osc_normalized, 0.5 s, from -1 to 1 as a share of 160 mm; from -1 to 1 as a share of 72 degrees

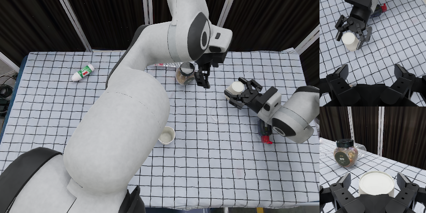R 665 -333 69, 72 66 -21, 68 -74 0, 85. L 615 -198 234, -17 -40 -90, -92 38 0, 85. Camera 261 -35 858, 35 2 -94, 3 -100 -1

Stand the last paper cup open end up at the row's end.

[0.009, 0.002, -0.001, -0.001, -0.002, 0.002, -0.06, 0.000, -0.002, 0.002, 0.000, 0.000, 0.000, -1.00]
